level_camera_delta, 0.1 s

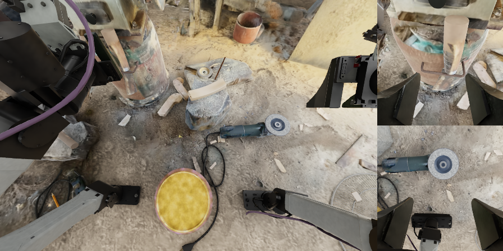R 360 292 170, 1 88 47, 100 0 -2, 87. L -241 261 287, -9 22 97, 99 -2 10, 67. Camera 612, -2 94 35, 100 2 0

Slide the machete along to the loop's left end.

L512490537497514495499
